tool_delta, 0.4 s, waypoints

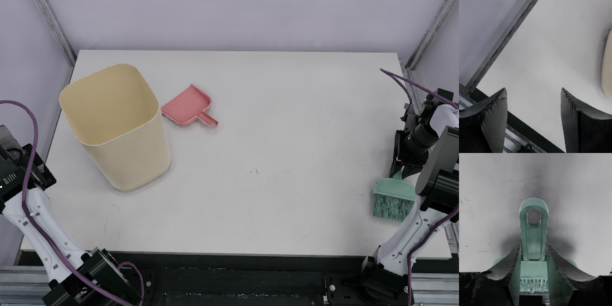R 451 914 467, -5 100 8, 97 7 -22, 24. L -461 780 375, -41 72 56, 80 -1 60, 55. Camera 956, -1 87 50, 100 1 0

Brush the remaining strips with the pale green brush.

R483506523493493501521 L500500500500500500499
